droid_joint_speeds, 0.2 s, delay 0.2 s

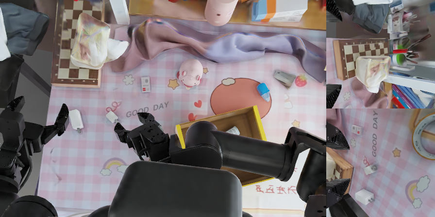R joints -29 -24 79 -114 96 -30 63, 255 113 148, 39 40 -83, -48 86 18, 54. L joints 53 24 20 -133 27 23 -6, 301 338 201, 81 -12 -58, -14 -99 1, 105. Camera 118 18 1263, 16 1 -99, 4 -100 0

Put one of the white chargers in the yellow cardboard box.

[-0.06, 0.07, 0.15, 0.18, 0.23, 0.01, -0.23, 0.48, 0.00, 0.00, 0.00, 0.00, 0.00, 0.00, 0.00, 0.00]
